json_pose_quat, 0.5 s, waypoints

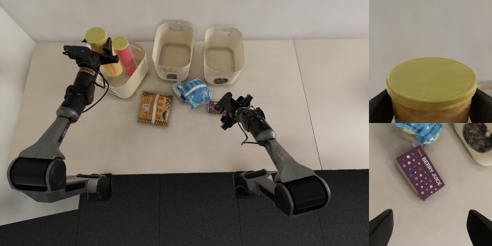R 283 -241 125, 47 5 -88, 69 -65 32, 75. L 470 247 330, 99 -10 -11, -10 -99 -1, 66. Camera -20 -35 919, 30 -1 -95, -2 -100 1
{"right": {"position": [0.283, -0.241, 0.125], "rotation": [0.077, 0.878, 0.411, 0.231], "gripper": 0.075}, "left": {"position": [0.470, 0.247, 0.330], "rotation": [0.030, 0.744, -0.041, 0.666], "gripper": 0.066}}

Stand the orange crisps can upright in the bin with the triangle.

{"right": {"position": [0.307, -0.219, 0.110], "rotation": [0.064, 0.844, 0.519, 0.120], "gripper": 0.074}, "left": {"position": [0.486, 0.258, 0.239], "rotation": [0.024, 0.739, -0.029, 0.673], "gripper": 0.056}}
